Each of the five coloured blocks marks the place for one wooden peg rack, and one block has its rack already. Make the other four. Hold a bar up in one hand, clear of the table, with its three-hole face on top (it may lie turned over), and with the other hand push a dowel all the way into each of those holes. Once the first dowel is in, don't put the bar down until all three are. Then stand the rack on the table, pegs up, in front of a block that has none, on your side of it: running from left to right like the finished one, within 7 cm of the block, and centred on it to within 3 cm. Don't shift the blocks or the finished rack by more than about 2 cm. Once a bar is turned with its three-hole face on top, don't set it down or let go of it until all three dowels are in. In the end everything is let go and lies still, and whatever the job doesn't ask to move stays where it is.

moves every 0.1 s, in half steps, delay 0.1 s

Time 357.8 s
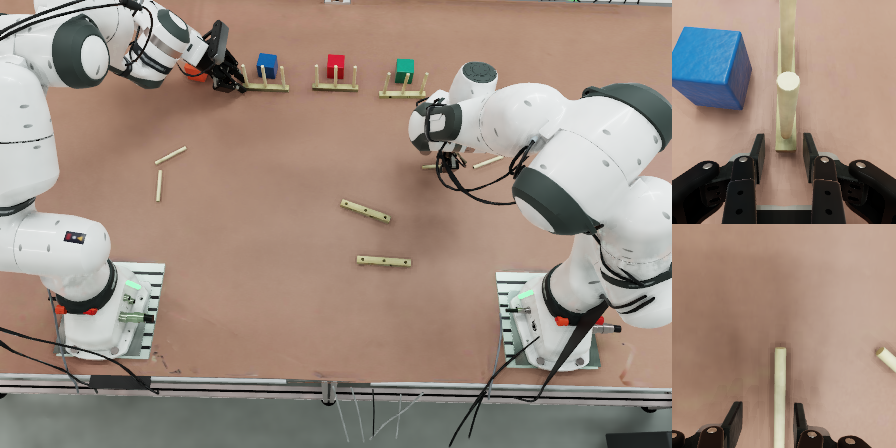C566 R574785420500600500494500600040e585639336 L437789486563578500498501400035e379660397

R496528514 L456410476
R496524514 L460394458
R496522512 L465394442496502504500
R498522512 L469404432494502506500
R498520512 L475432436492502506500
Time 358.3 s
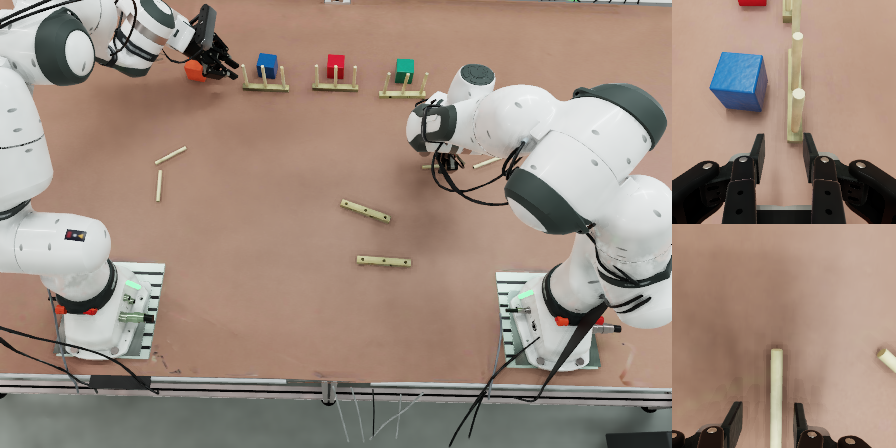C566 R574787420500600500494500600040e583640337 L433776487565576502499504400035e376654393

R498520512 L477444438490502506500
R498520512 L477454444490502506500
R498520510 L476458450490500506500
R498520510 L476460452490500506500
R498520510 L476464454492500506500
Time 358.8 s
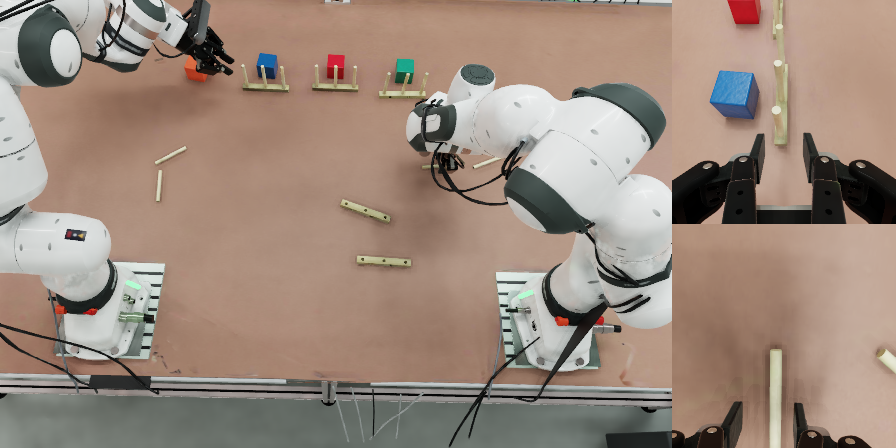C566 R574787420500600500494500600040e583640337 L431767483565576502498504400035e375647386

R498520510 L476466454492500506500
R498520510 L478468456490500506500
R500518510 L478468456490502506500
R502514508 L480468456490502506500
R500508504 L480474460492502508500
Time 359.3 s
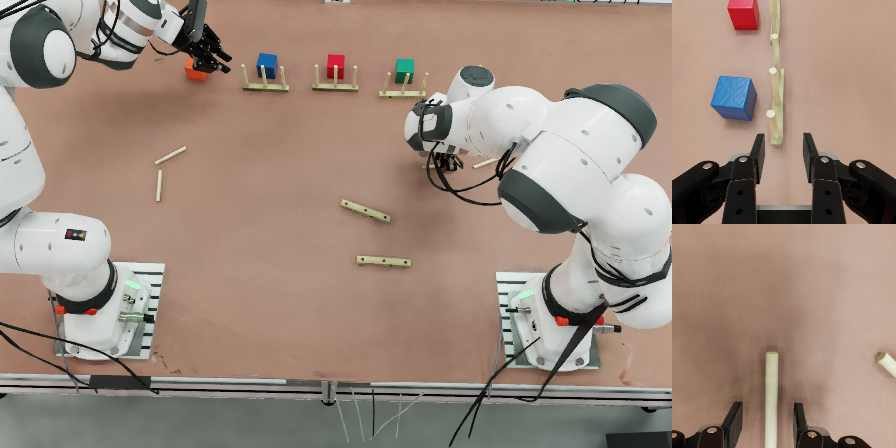C566 R574789421500600500493500600040e581642338 L431763481565576502498504400035e375644384

L480480460492500508500
R496498496 L480484462490500508500
R494496494 L480488464490500508500
R494494494 L480490466490500508500
R496494494 L480490466492502508500
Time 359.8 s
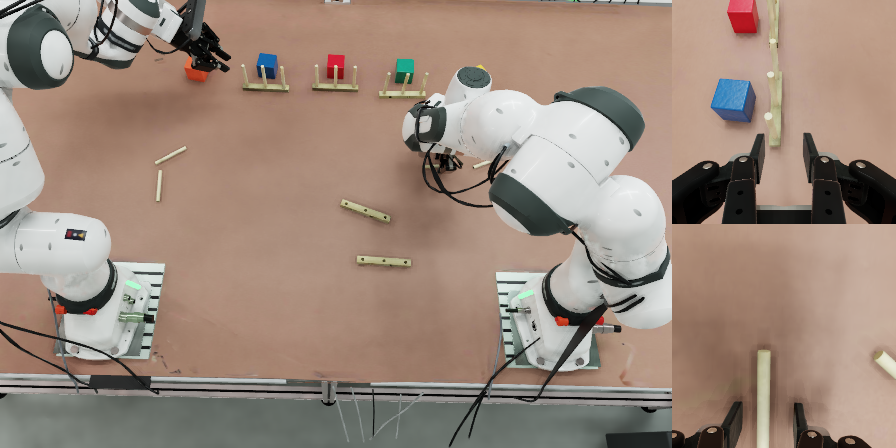C566 R574791423501600501493499600040e579644338 L431761480565576502498504400035e375643382

R496496494 L480490466492502508500
R496496492 L480490466492502508500
R496496492 L480488466492502508500
R496496492 L480488466492502508500
R496496492 L484488470492500506500
R496496492 L488490474494500504500
R496496494 L488492476494500504500
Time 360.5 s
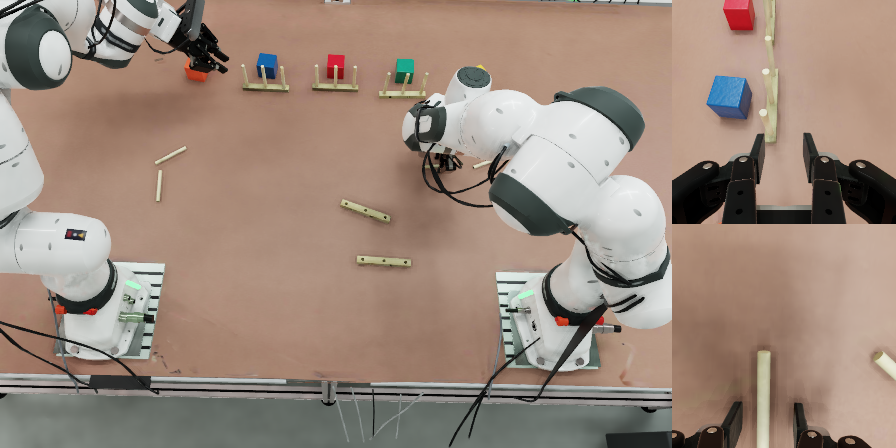C566 R574791422501600501493499600040e579644338 L429761479564577501498503400035e375642381

R498494496 L490492478494500504500
R498494496 L490492480494500504500
R498494498 L490492480494500504500
R498494498 L490492480494500504500
R498494498 L490492480494500504500
R498494498 L490492480494500504500
R498494498 L490492482
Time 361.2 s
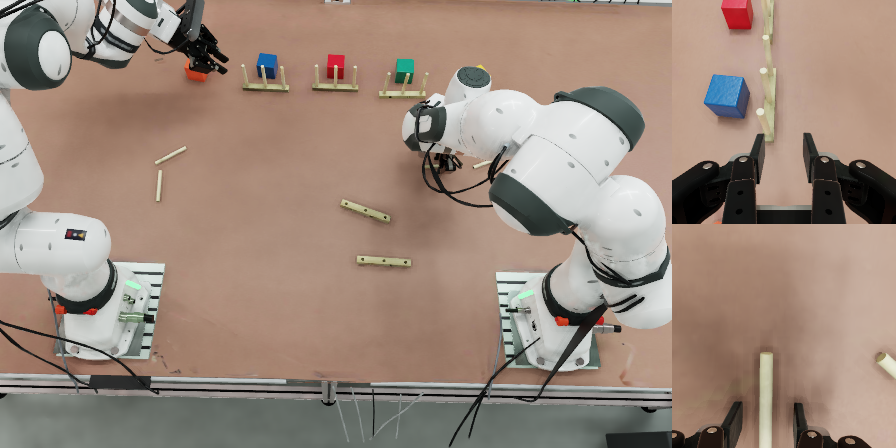C566 R574791422501600500493500600040e579644338 L429761478564577500498502400035e374642381

R498494498 L494492488
R498494498 L498496492
R498494498
R498496496
R498496496 L502504502
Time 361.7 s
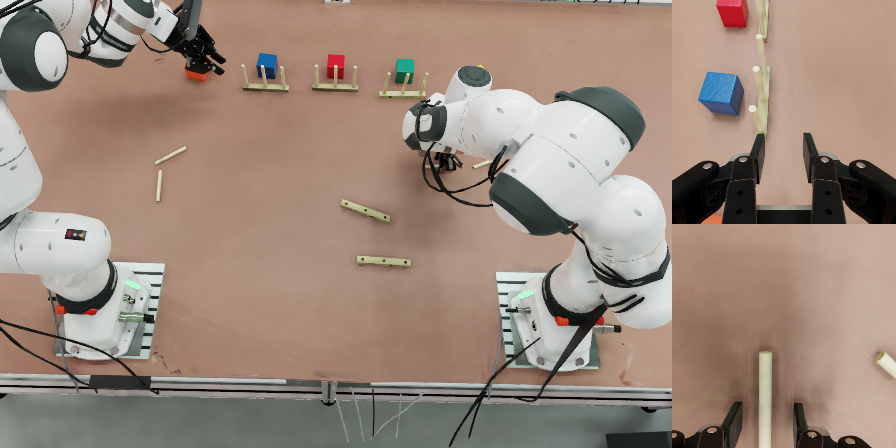C566 R574790422500600500494500600040e579644338 L428759476563578499498500400035e374641379

R498498496 L502504502
R500498496 L502504502
R502500496 L502504502
R502500496 L502504504
R502500496 L502502504
R502500496 L502502504
R502500496 L504502504
R502500496500500500460 L504502504
R502500496500500500460 L504502504
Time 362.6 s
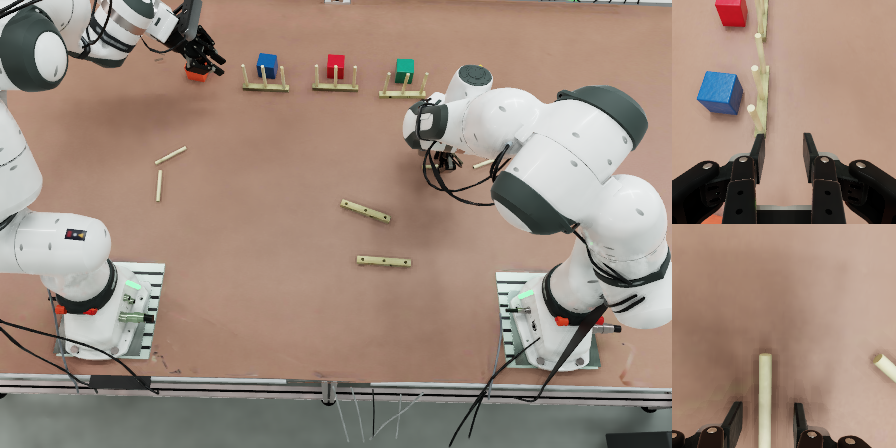C566 R573790422500600500494500600040e579643338 L428760476563578499498500400035e374641379

R502500496500500500462 L504502504
R502500496500500500477 L502502504
R502500496500500500491 L502502504
R502500496500500500492 L500502506
R504500496500500500493 L500502506
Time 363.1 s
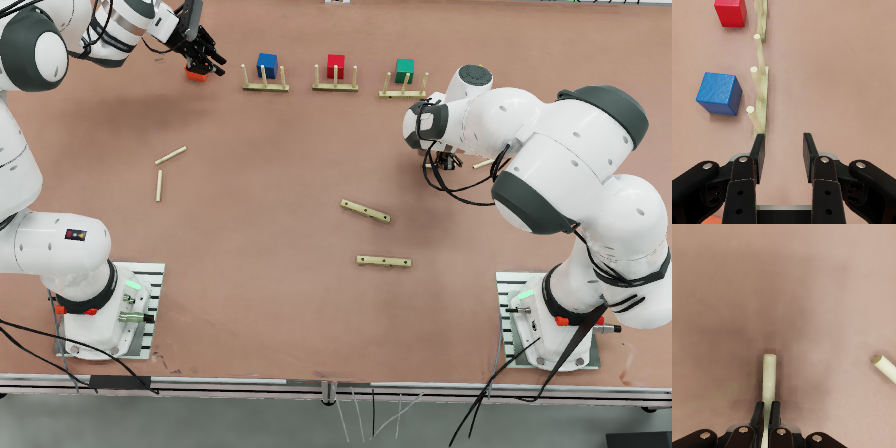C566 R573790422499600500494500600008e580643338 L428760475563578499498500400035e374641379

R504500496 L500502506
R504500496 L500502506
L500502504
L500502504
L502502504
L502502504
L502502504
L500502504
L500502506
L500502506
L500502504
L500504504
L500504502
L500504502
L502504502
L502504502
L502504502
R500472500 L486510482498494508500
R498442500 L468516462496488514500
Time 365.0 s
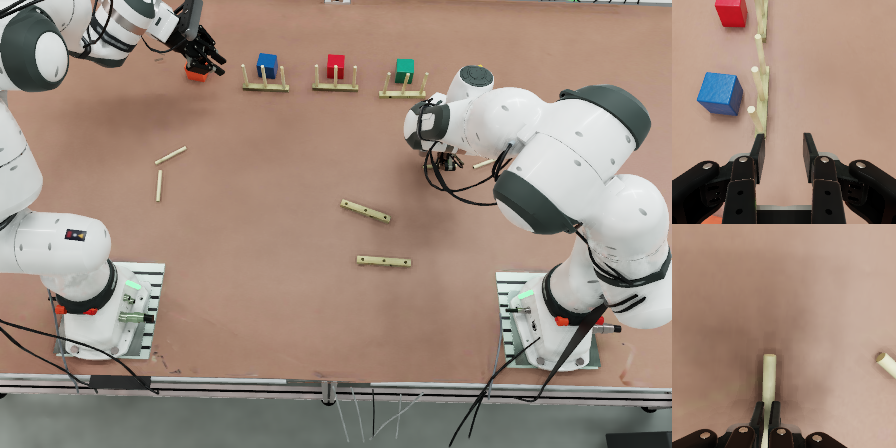C566 R574790422499600500493500600008e581642337 L428760476562578499498500400035e375640379

R498414498 L455520440496482520500
R492430490 L461510440496486518500
R476440480494496502492 L455504424496484520500
R466448476494490502492 L449500415496480522500
R462450480496488500492 L445502411496478524500
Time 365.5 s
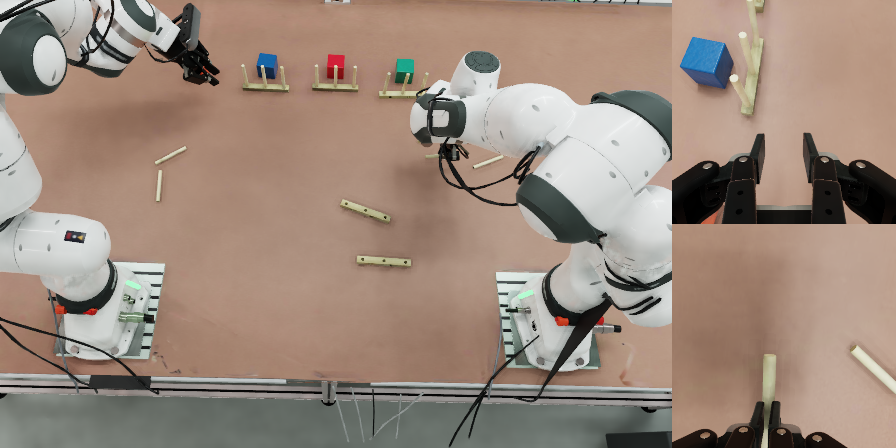C566 R573778422499600502491498600008e586637332 L423765470554584501507496400035e376638375

R444458479496482498492 L439504401494478526500
R430468479498476498492 L437506397494478526500
R426476481498474498492 L439504401494478526500
R414480485498470498492 L439506401496478526500
R404482487498466498492 L437506399496476526500
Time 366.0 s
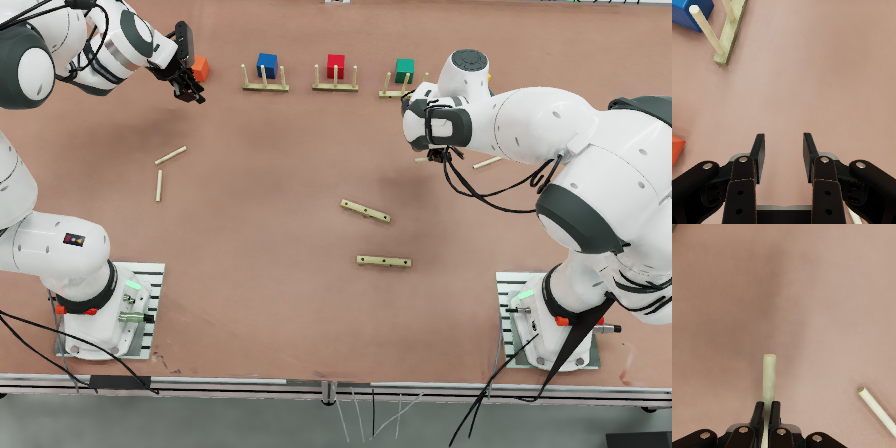C566 R564773417499600501477499597008e590635327 L413768457540592503522494403035e376632365

R404486489498464498492 L441506403496478524500
R402488489498462498492 L439506399494478524500
R402490491498462498492 L437506399494478526500
R410490493498464496492 L441506405496478524500
R410492495498462496492e462526496 L441506403496478524500
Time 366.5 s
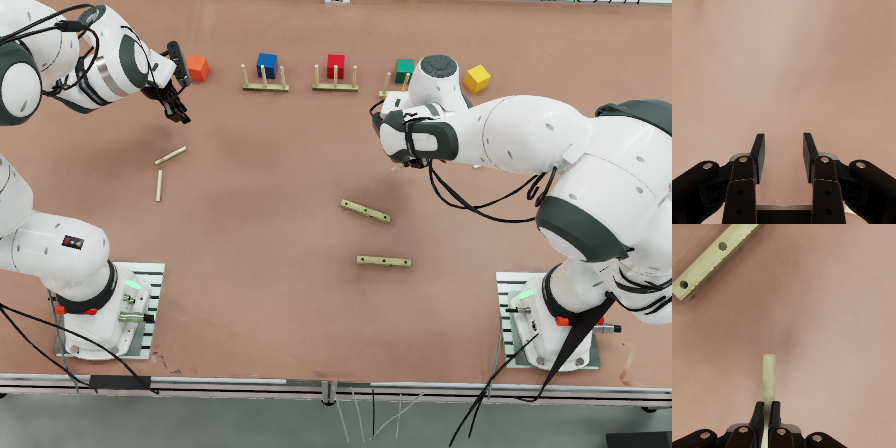C566 R547772412498600500457499590008e589636326 L403771444524597503536494407035e376628356

R410494495500460494492 L439506399496478524500
R416498497500462494492 L441506403496478524500
R414502497502462492492 L441506403498478524500
R412508495502462490492 L439506403498478524500
R416510497502464488492 L443506407498478522500
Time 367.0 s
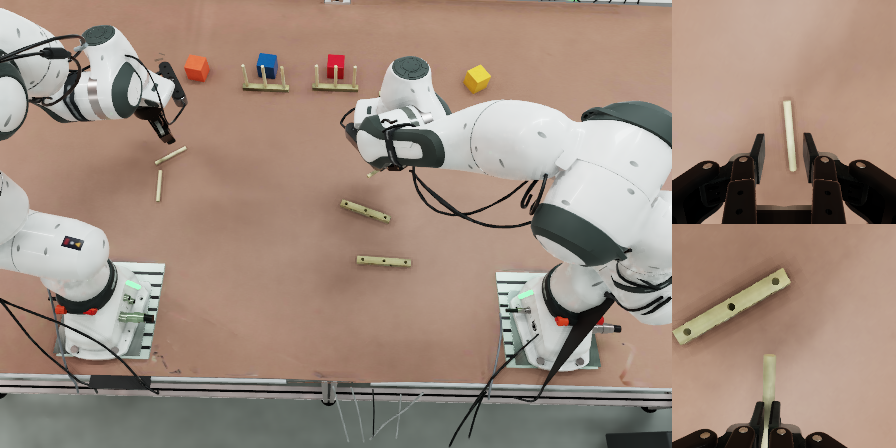C566 R531769408495600499437498577008e587637325 L394775430507600500550497413035e375626349

R414512495502462488492 L455500432498484514500
R412514495502460488492 L468494454502492506500
R418516495502464488492 L478490472
R416516495502462488492 L482490480
R414518493502462488492 L484492482
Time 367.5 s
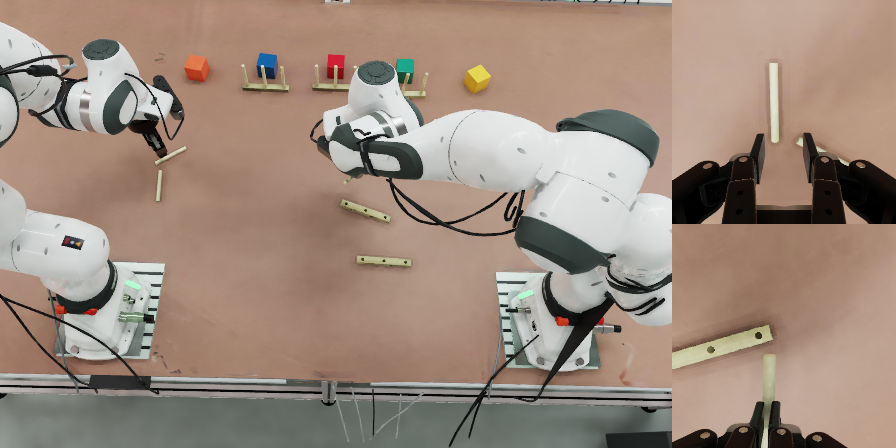C566 R514768404495600499421496561008e581641325 L389776422500600499556499417035e374625345

R418520493502464488492 L484492482
R414522491502462488492 L486492484
R412526489502460488492 L490492486
R418528491502462488492 L492494488
R416530489502462486492 L492494488
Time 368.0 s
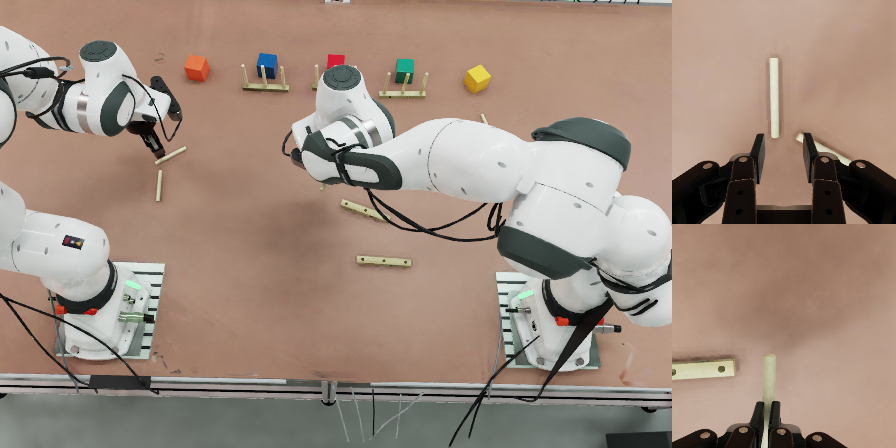C566 R498767400494600499409495541008e576646324 L388776421500600499557499418035e373625343

R414532489502460486492 L492494488
R418532489502462486492 L492494488
R414536487500462488492 L492494488
R414538485500462486492 L492494488
R422540487500464486492 L494496490
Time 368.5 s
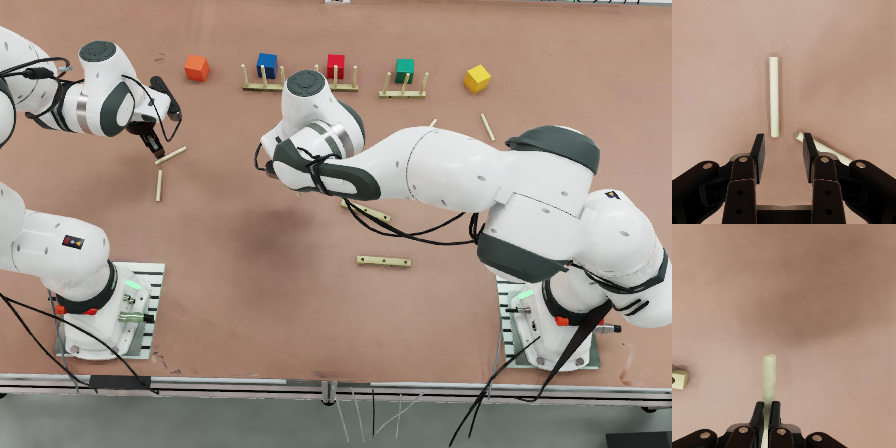C566 R482766396494600500402495519008e570652325 L388776421500600499557500418035e373624343

R420550487500464486492 L496496494
R418562485502462488492 L498498496
R434586489500468488492
R452604492500476486492
R476600498500486486492
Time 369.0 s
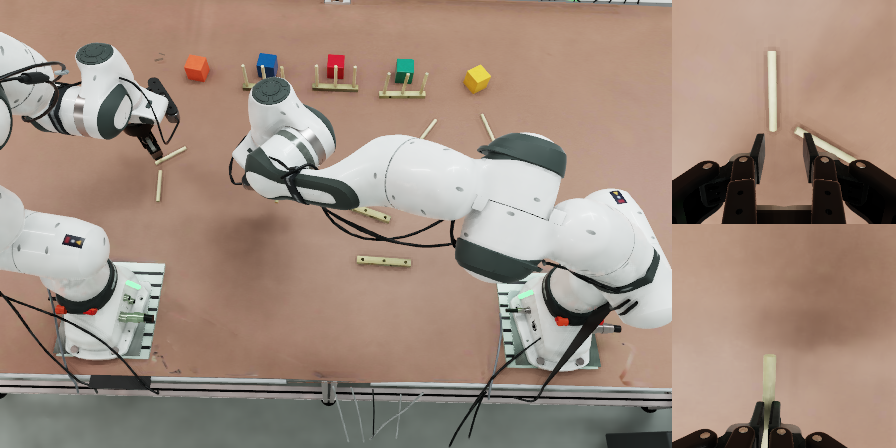C566 R467768393494600500400494498008e564660328 L387775419500600500557500418035e373624341

R492600500498492486492
R498592500498496488492
R500586498496496490492
R500580498496498492492
R498576498496498494492
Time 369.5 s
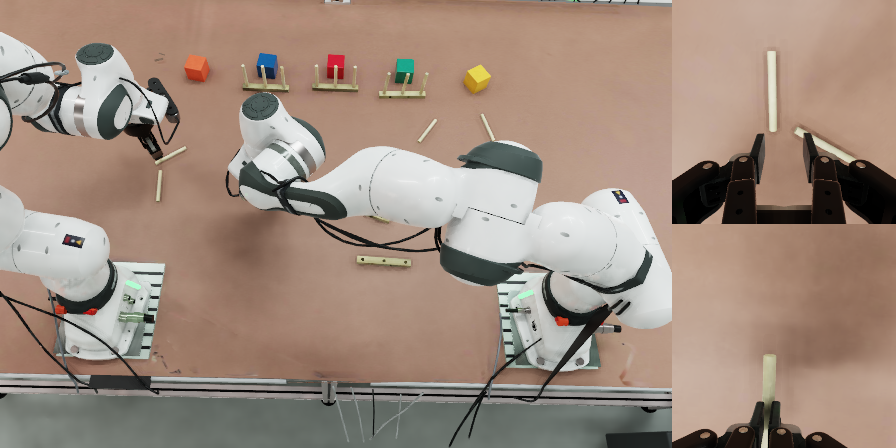C566 R465777393498600501400498494008e560667329 L387775419500600500557500418035e373624341

R498574496496498494492
R498572494496498494492
R498568494496500494492
R496566494496500496492
R496564494494500496492
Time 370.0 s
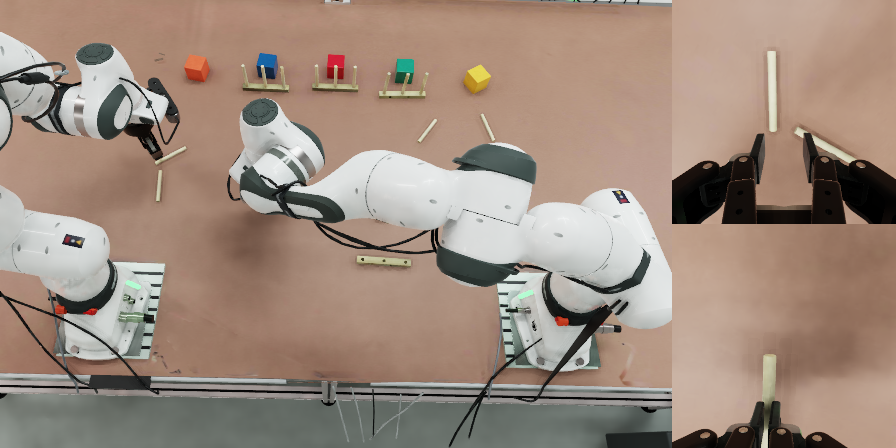C566 R465781393498600502400499493008e558669329 L387775419500600500557500418035e373624341

R498564494494500496492
R498564494494500496492
R498562494494500496492
R498560492494500496492
R496556492494500496492
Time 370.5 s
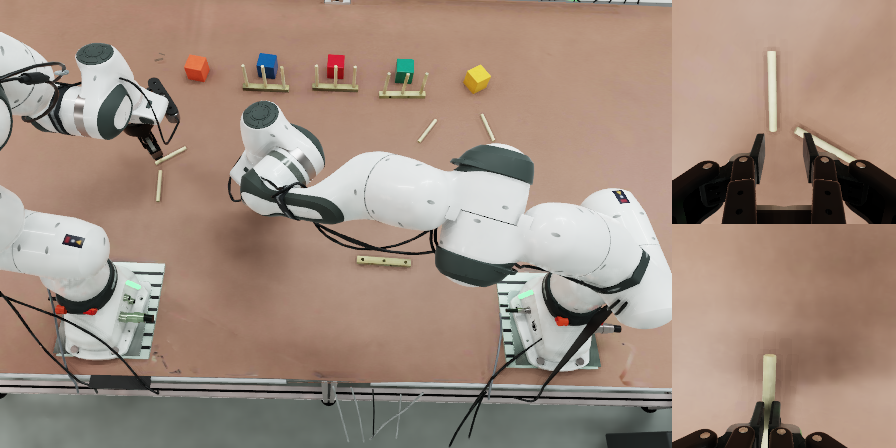C566 R465783394498600502400499493008e558670329 L387775419500600500557500418035e373624341

R496554492494500496492
R496554492494500496492
R498554492494500496492
R498554492494500496492
R500550496494500494492
R500544496496500496492
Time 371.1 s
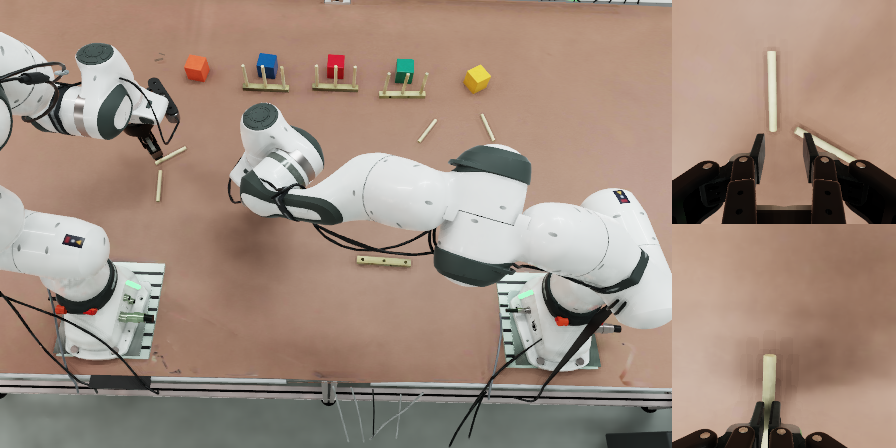C566 R465784393498600502400499493008e558671330 L387775419500600500557500418035e373624341

R500538494496500496492
R500536492496500496492
R502534492496500496492
R502536492496500496492
R502536494496500496492
R502536494496500496492
R502536494496500496492
R504536494496500496492
R504536494496500496492
R502532494496500496492
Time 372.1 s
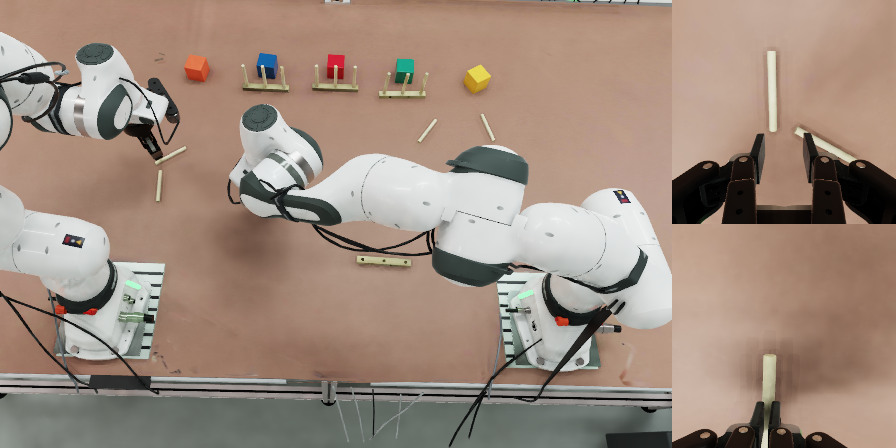C566 R465785393498600502400499493008e557672330 L387775419500600500556500417035e373624341

R502526496
R500522496
R502522496
R502522494
R502522494
R502522494
R502522494
R502522494
R502522494
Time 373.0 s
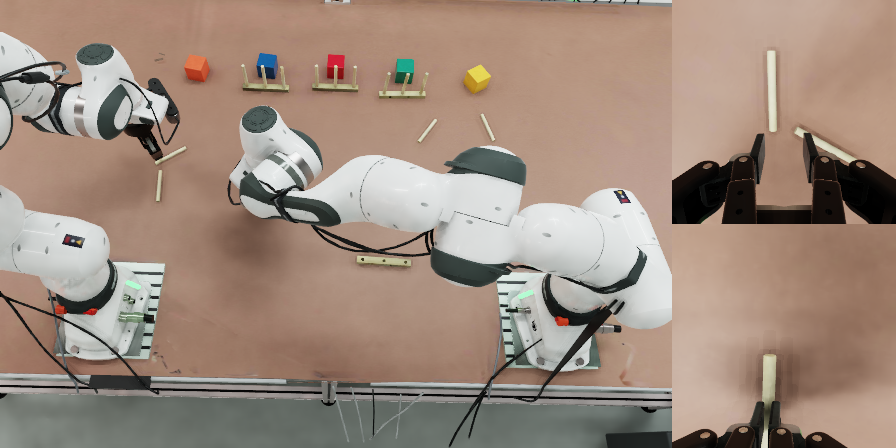C566 R465787393499600501400499493008e557673330 L387775419500600500556500417035e373624341

R504520496
R504514498
R502506498
hold
R502496496
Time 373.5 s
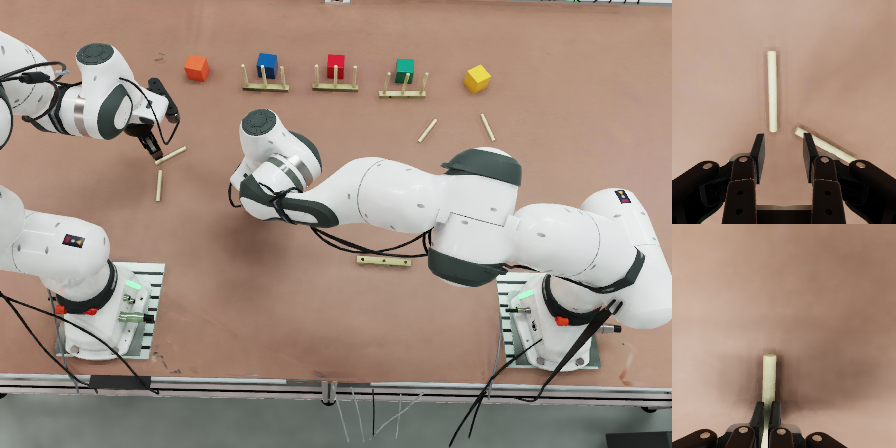C566 R465790393500600500400500493008e556675331 L387775419500600500556500417035e373624341

R502498498
R504498498
R504498498
R504498498
R502498496
R502498496
R502498496
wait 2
R502498498498500500520
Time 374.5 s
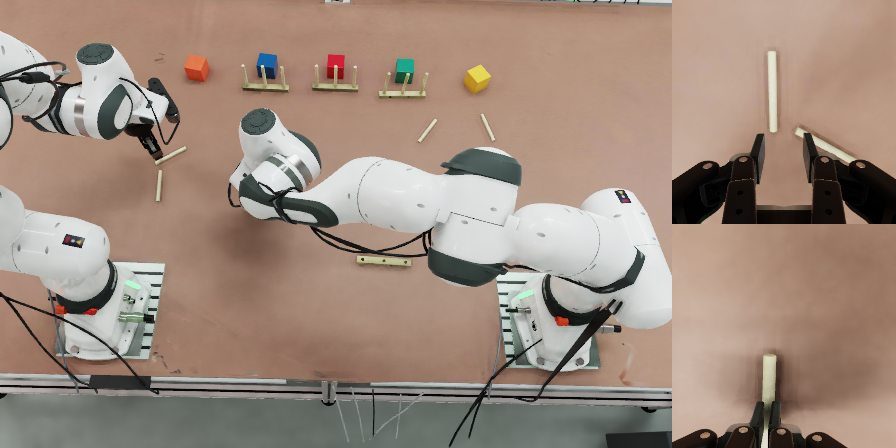C566 R465790393500600500400500493008e556675331 L387775419500600500556500417035e373624341

R502498498498500498520
R502498498498500500520
R502498500500500500510
R502496500
R502496500
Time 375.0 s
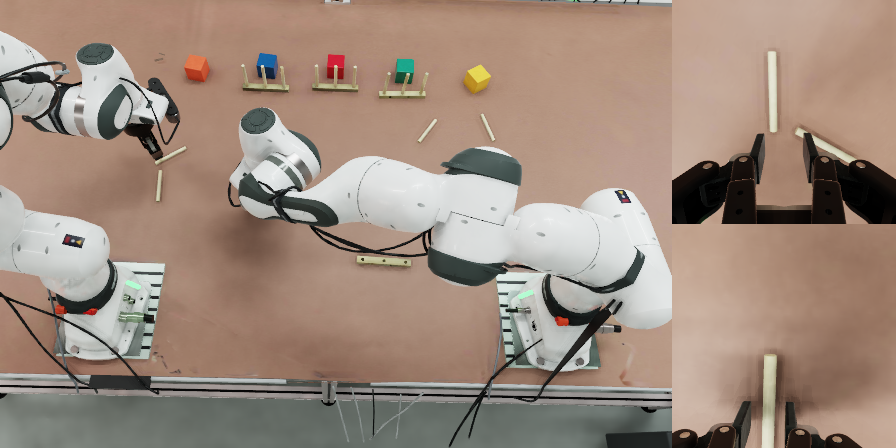C566 R465790393500600500400500493028e556674331 L387775420500600500556500417035e373624341

R502466500
R502436500
R512414504
R526400508500504498500
R556418523500508496500
R584442533502512496500
R600468537502514494500
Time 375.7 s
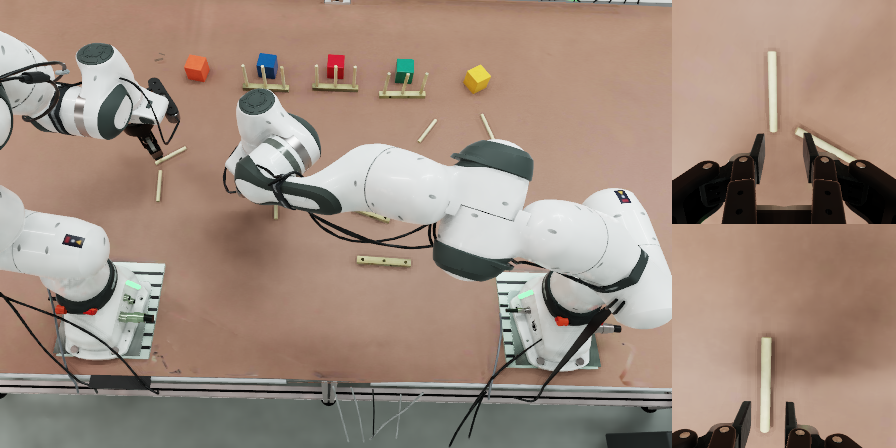C566 R464778395498600498400498495028e558670332 L387775420500600500556500417035e373624341

R612484537504514494500
R614490537504514496500
R614492537504514496500
R596490525504512498500
R596490525504512498500
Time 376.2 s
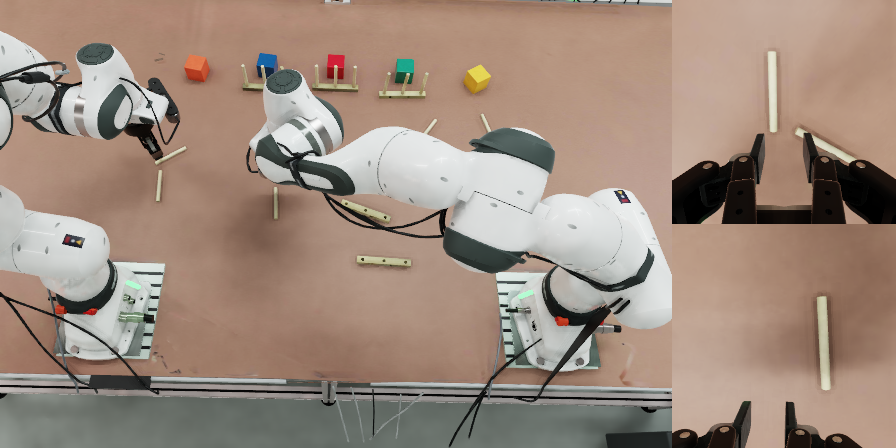C566 R479776405500600498400500505028e562663333 L387775420500600500556500417035e373624341

R596488527504512500500
R604488531504514500500
R590488521502512500500
R592488521502512500505
R592488523502512500505
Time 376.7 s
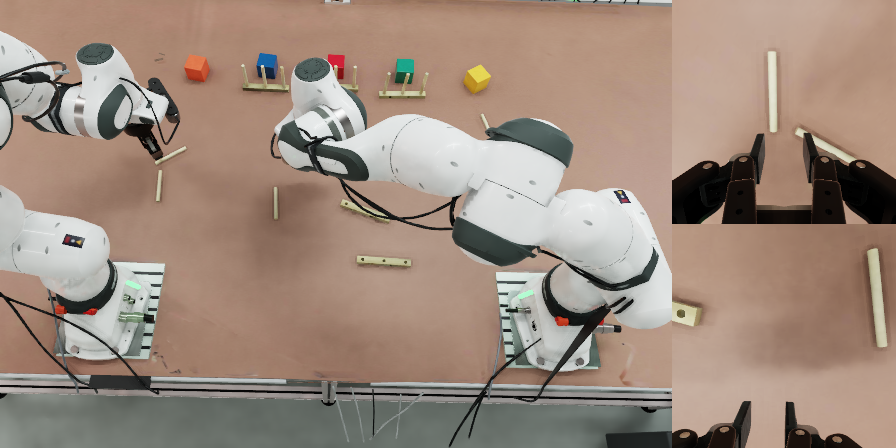C566 R493776413501600499401501513028e565658333 L387775420500600500556500417035e373624341

R598490529502514502505
R584490521502512502500
R588492521500512502500
R588490521500514504500
R596492529500516504500
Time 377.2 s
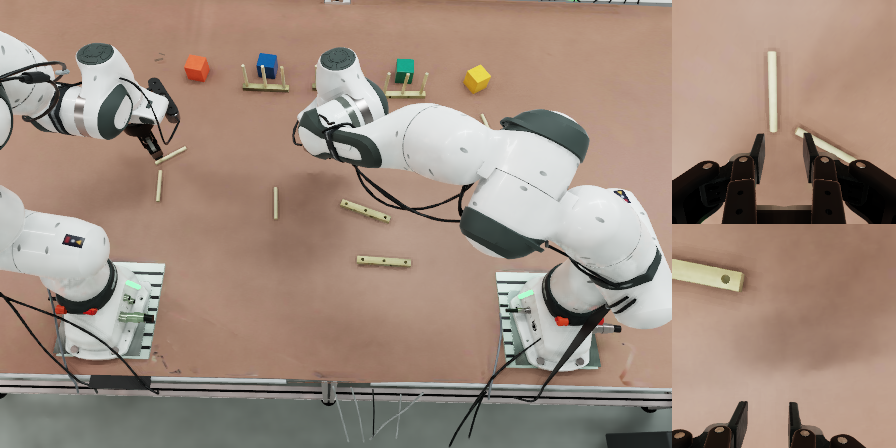C566 R506776420502600500402502521033e568654335 L387775420500600500556500417035e373624341

R582492521500512504500
R584492521498512504500
R584490521498514504500
R590490527500514504500
R576492519500512504500
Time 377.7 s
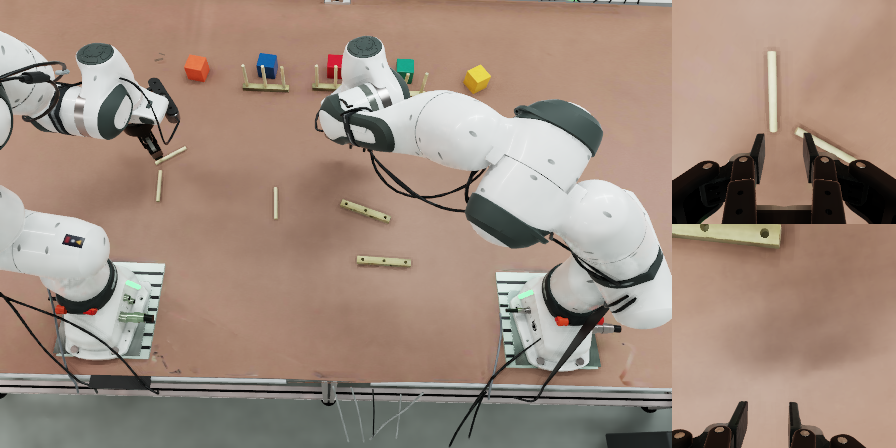C566 R519776428502600500404502529033e571652337 L387775419500600500556500417035e373624341

R580492519500512506500
R582492521500514506500
R590492527500516504500
R576492519500512504500
R578492519500512504505
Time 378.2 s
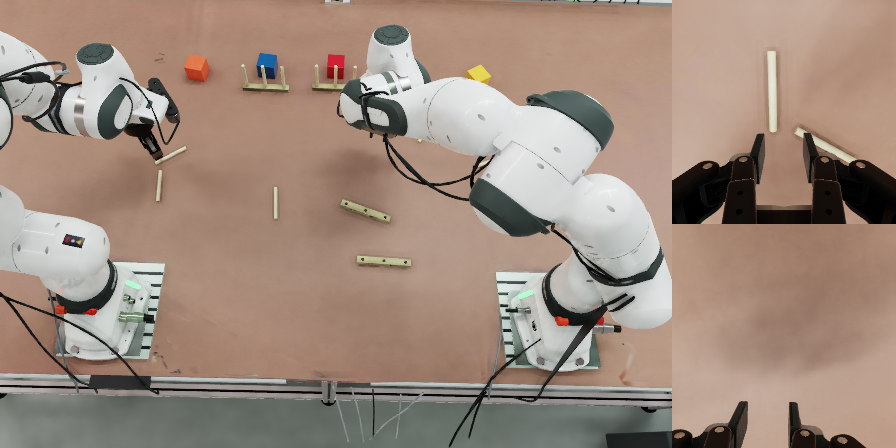C566 R533775436502600500407502537033e573650341 L387775419500600500556500417035e373624341

R580492521500514506505
R588494525500516506500
R574494517500512506500
R576494519500512506500
R578492519500514504500
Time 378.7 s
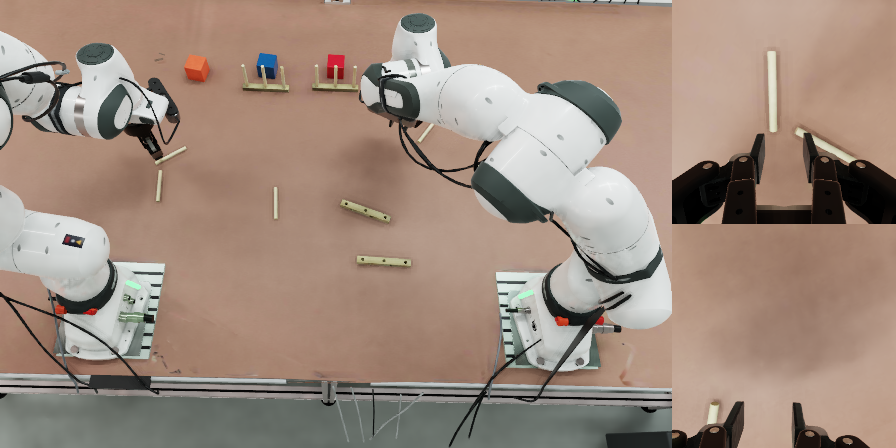C566 R546775444502600500411502545038e575649345 L387775419500600500556500417035e373624341

R582492523500514504500
R572492517500512504500
R566494513500510504500
R556494507500510504500
R550494502500508504500
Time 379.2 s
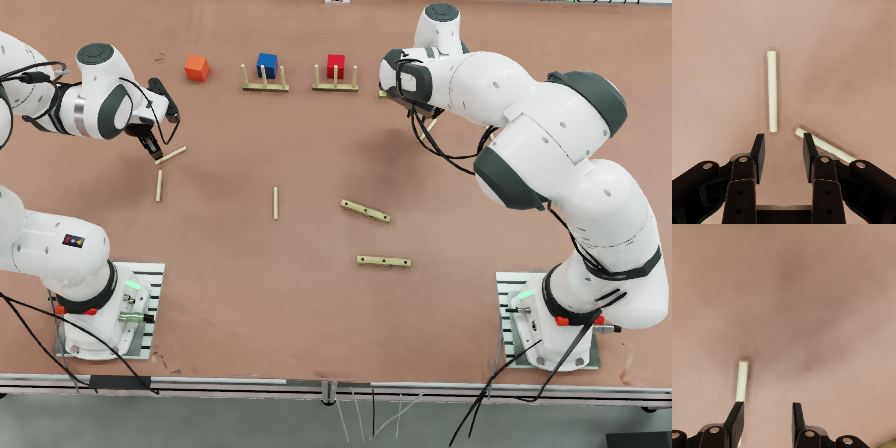C566 R557775450502600500414502551038e577649349 L387775419500600500556500417035e373624341

R544494500500508504500
R540496498500506504500
R534496494500506504500
R532496492
R528496492
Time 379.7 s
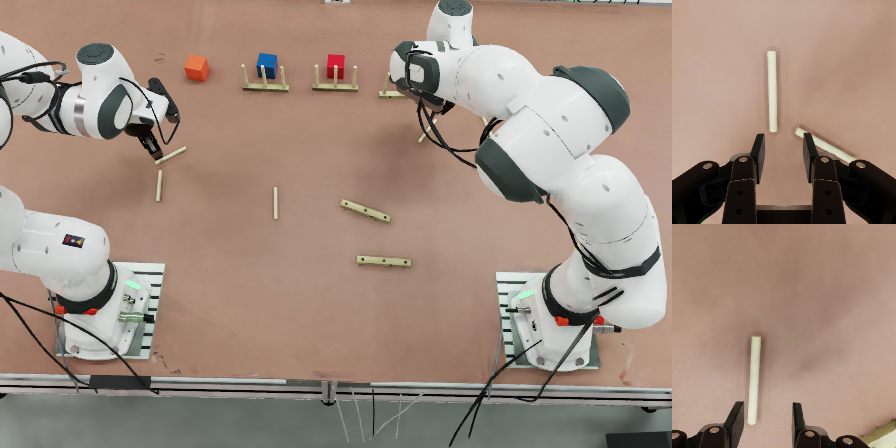C566 R564775454501600500417501555038e578649352 L387775419500600500556500417035e373624341

R528496492500504504500
R528496492
R526496490
R520496486e526478500
R516496484e524478498
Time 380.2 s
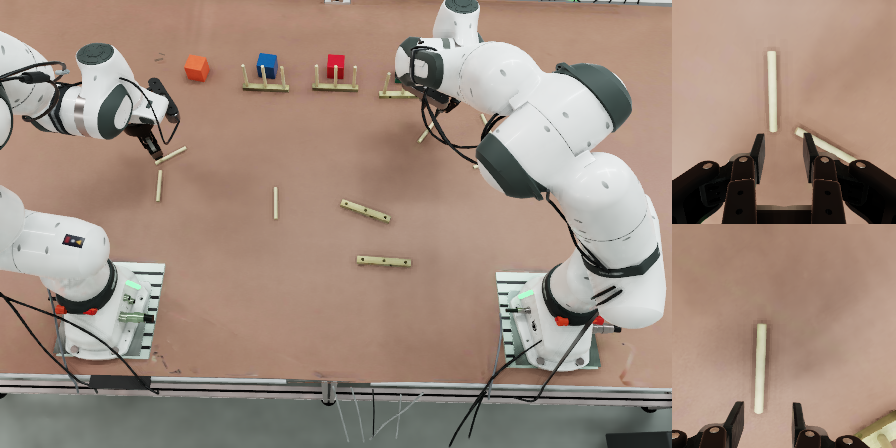C566 R567775456501600500418501557038e579649353 L387775419500600500556500417035e373624341

R512496482
R508496480
R508496480
R508496480
R508496480
R508496480
R508496480
R506496482
R504494484
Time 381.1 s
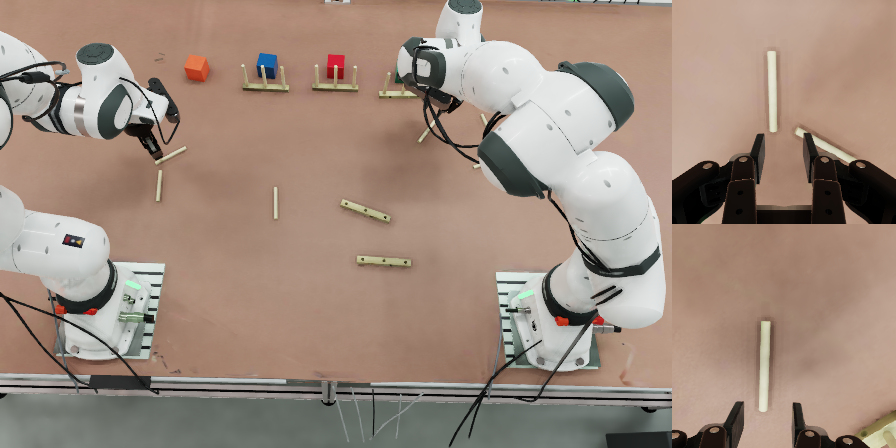C566 R569775455500600500418500558038e580648353 L387775419500600500556500417035e373624341

R504492490
R504494494
R504496498
R504498500
R504498500
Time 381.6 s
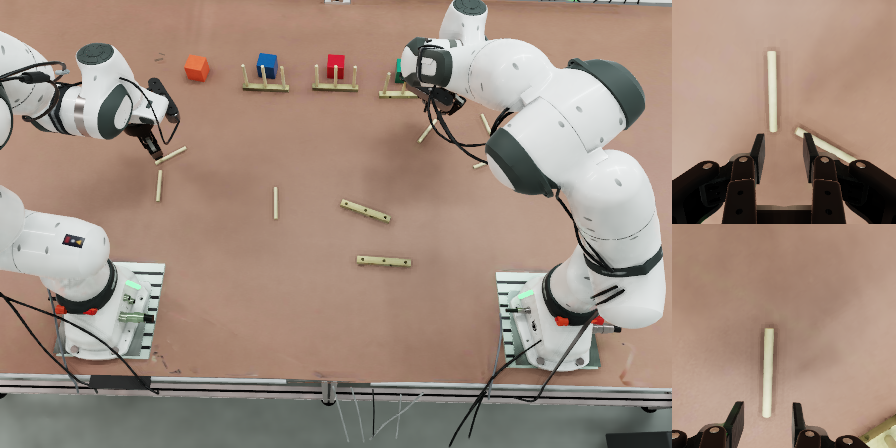C566 R568775454498600499418499558038e582646353 L387775419500600500556500417035e373624341

R504498500
R504498500
R504498500
R504498500
hold
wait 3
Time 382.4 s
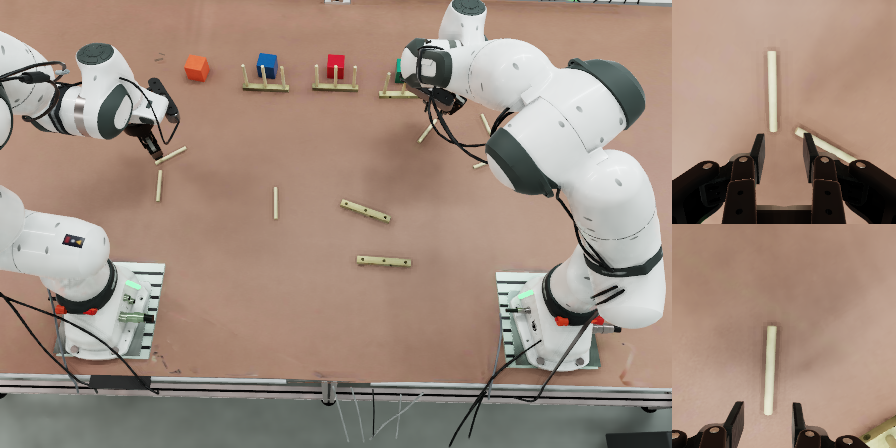C566 R569775454500600500418500557038e582646353 L387775419500600500556500417035e373624341

hold
R496522490500504498500
R492542482
R492542484
R492548486
R494548494500506500500
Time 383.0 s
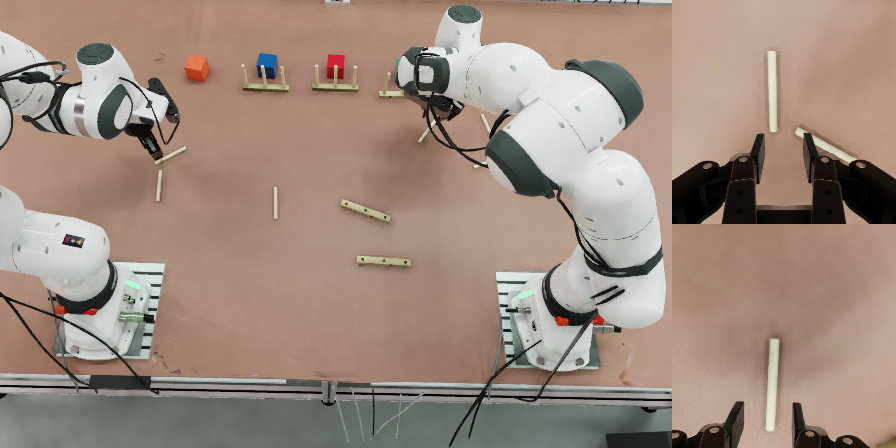C566 R568778451500600499417501556038e581646353 L387775419500600500556500417035e373624341

R496546500500508502500
R500548508502508500500
R504546514502506500500
R504544516e482528524
R504538516e486524524
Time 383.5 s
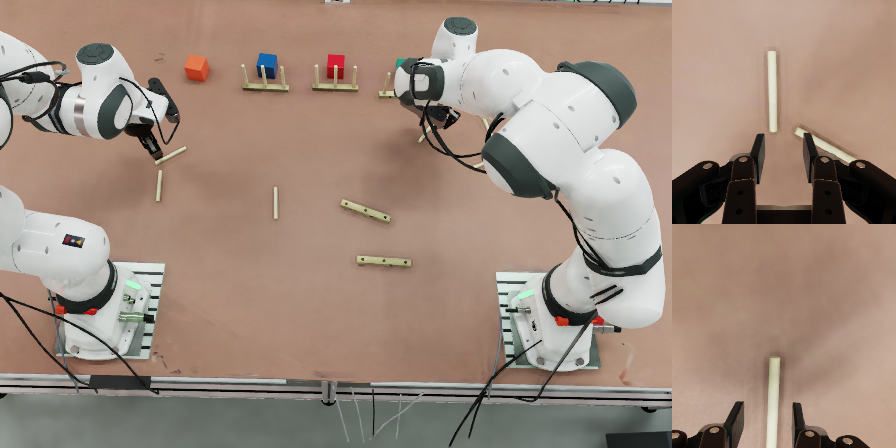C566 R567783448500600499418500557038e580647353 L387775419500600500556500417035e373624341

R504534516
R506532516
R506530516
R504530514
R504528516
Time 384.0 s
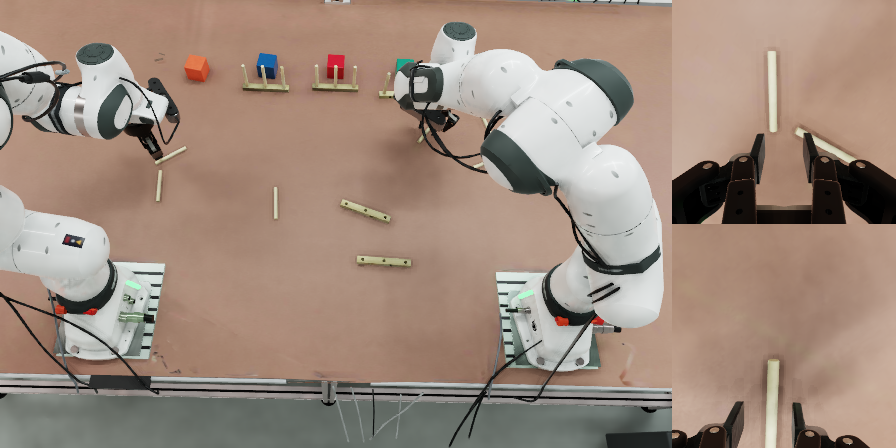C566 R567786448500600500418500558038e580648355 L387775419500600500556500417035e373624341

R504528516
R504528516
R504528516e490522520
R504526516e490520520
R504524516
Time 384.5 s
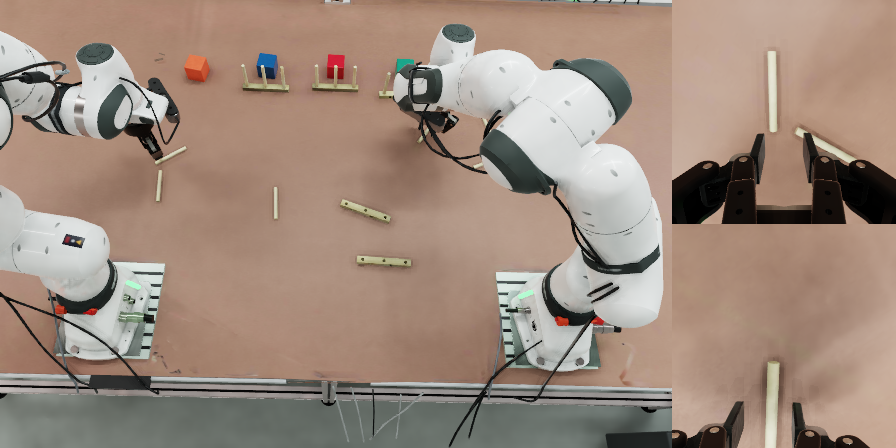C566 R567787448500600500418500557038e580649355 L387775419500600500556500417035e373624341

R506520516
R506516514
R504516514
R504516514
R504516514
R504516514
R504516514
R504516514
